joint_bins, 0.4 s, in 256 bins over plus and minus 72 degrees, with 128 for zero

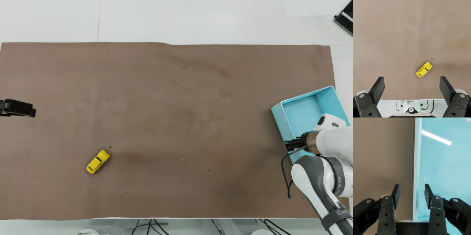R joints -16 -9 9 -140 -5 135 -21, 476 -466 95, 4 -9 -100, 32 -94 10, 46. L joints -4 -5 1 -92 0 89 0, 533 412 374, 1 0 -100, 1 -100 0, 87. Camera 454 4 867, 15 -1 -99, 1 -100 1

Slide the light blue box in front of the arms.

128 131 128 127 127 131 129 131 128 128 128 128 128 128 128 254
